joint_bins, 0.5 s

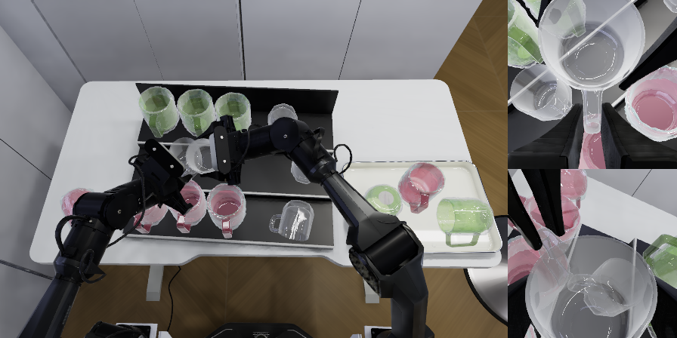R joints 36 117 -112 50 57 -91, 365 122 225, 10 82 -56, 92 13 36, 75. L joints -12 67 -60 -20 43 43, 317 166 222, 62 -35 -70, -65 -73 -21, 13. Camera -7 -7 881, 46 3 -89, 2 -100 -2

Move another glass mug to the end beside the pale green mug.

128 129 127 129 129 126 255 128 128 128 128 128 128 0
